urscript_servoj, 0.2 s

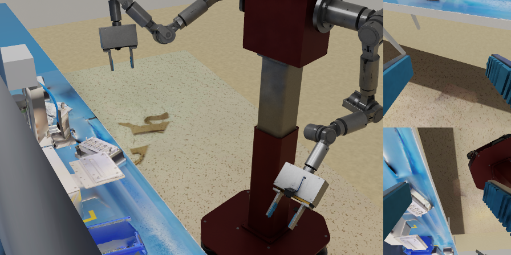R joints 152 -77 119 78 -5 -139 -93, 331 -541 265, 13 26 -96, -90 43 0, 74. L joints -78 -89 105 -102 20 43 -22, 469 381 99, 76 2 -65, 0 -100 -3, 74. Torso joints 305. Base. Camera 1552 1074 1186, -61 -60 -52, -71 71 0
servoj([2.6615, -1.3438, 2.0817, 1.3562, -0.0805, -2.4193, -1.6241]) # right
rq_move(0) # right
servoj([-1.3566, -1.5527, 1.8260, -1.7720, 0.3493, 0.7438, -0.3796]) # left
rq_move(0) # left
set_torso([0.305])
set_base([0.000, 0.000, 0.0000])

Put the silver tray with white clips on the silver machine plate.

set_base([0.010, 0.001, 0.0116])
